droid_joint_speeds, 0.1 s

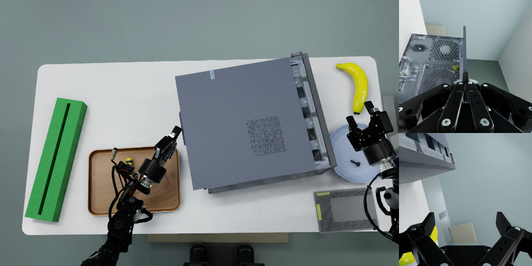R joints 37 -41 21 48 -1 26 29, 550 -370 198, 95 30 -10, 17 -24 95, 88. L joints -19 11 -50 -51 51 -16 -38, 502 151 154, 85 -51 9, -3 12 99, 0. Camera 211 45 1252, 25 3 -97, 0 -100 -3

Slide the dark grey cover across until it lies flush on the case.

[0.00, 0.00, 0.00, 0.00, 0.00, 0.00, 0.00, 0.00, 0.06, -0.19, -0.25, 0.00, 0.22, -0.03, 0.11, 1.00]
